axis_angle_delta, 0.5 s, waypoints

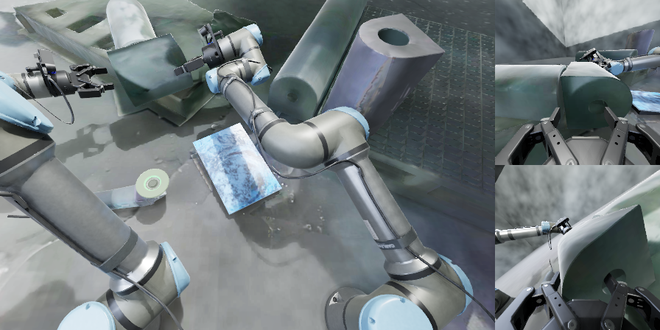R 763 234 203, -29 93 -24, 84 13 -53, 88. L 726 454 206, 48 -84 -25, -87 -50 -1, 88. Camera 72 2 745, 49 -3 -87, -2 -100 2

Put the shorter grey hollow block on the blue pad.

right rotation: -0.66 0.65 -0.38 0.2; gripper: 8.7
left position: 0.5 0.7 -0.5; rotation: 0.79 0.61 -0.01 4.7; gripper: 8.7
